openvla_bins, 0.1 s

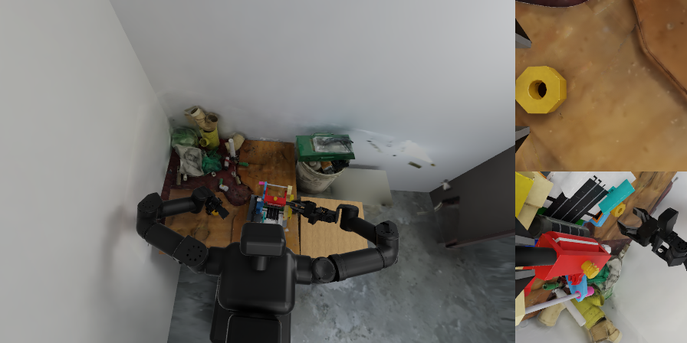R 201 185 1274, -85 -24 46, 15 -96 -23, 23. L -265 231 1407, -4 43 90, -70 63 -34, 71. Camera 1424, 2 -47 -88

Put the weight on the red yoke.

128 128 128 128 128 128 52 128 132 133 126 128 126 171
